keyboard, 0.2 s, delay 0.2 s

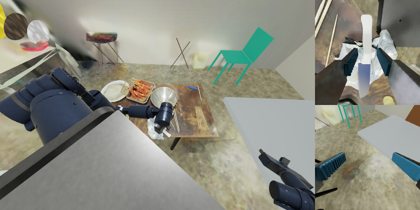R 679 673 86, 49 65 58, 76 1 -65, 92. L 49 745 290, 0 100 0, -64 0 -77, 38. Base. Head 41 55. Camera 809, 0 83 57, 100 0 0

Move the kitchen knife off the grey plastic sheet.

L> f10 w2 x4
